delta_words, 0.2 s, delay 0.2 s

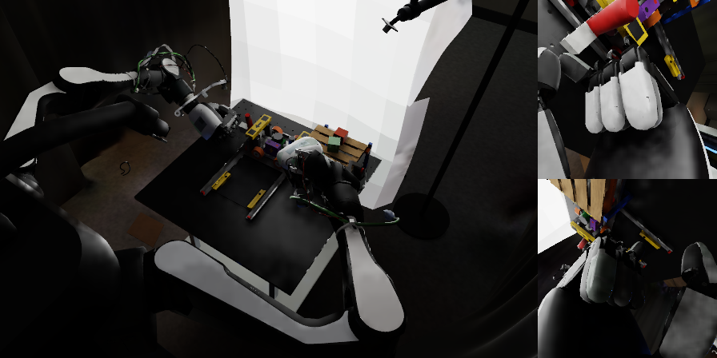R 69 766 605, -33 94 -9, 27 0 -96, 51, tips 35 109 72, 37 33 78, 23 74 6, 39 72 -7, 54 70 -19. L -106 843 932, 33 81 48, 40 34 -85, 0, tips 36 -86 70, 35 -60 71, 19 -74 13, 34 -73 -1, 49 -73 -14. Camera 899, 0 77 64, 100 0 0

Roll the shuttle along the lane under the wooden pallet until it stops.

R right 0 open 5t500500500i500501500 L right 7 down 11 away 2 tipaway 0 open 1t500499500i500500500l500500500
